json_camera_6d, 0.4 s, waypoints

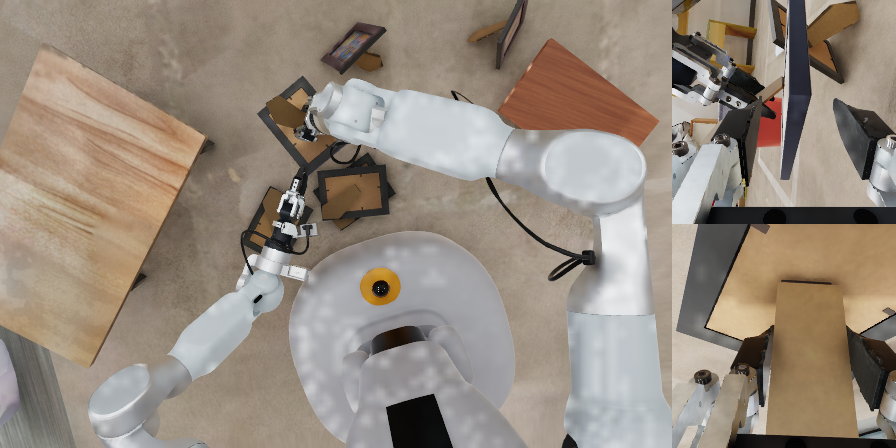R -84 -237 929, -40 -18 90, -34 94 4, 44. L -76 -121 948, 31 -95 4, 12 8 99, 46. Camera 1162, -1 21 -98
{"right": {"position": [-0.084, -0.237, 0.929], "rotation": [0.853, 0.290, 0.433, -0.340, 0.939, 0.041], "gripper": 0.044}, "left": {"position": [-0.076, -0.121, 0.948], "rotation": [0.944, 0.301, -0.136, 0.119, 0.076, 0.990], "gripper": 0.046}}

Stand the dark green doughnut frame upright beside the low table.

{"right": {"position": [-0.084, -0.237, 0.928], "rotation": [0.853, 0.289, 0.434, -0.340, 0.940, 0.042], "gripper": 0.000}, "left": {"position": [-0.069, -0.140, 0.948], "rotation": [0.943, 0.302, -0.138, 0.120, 0.077, 0.990], "gripper": 0.046}}
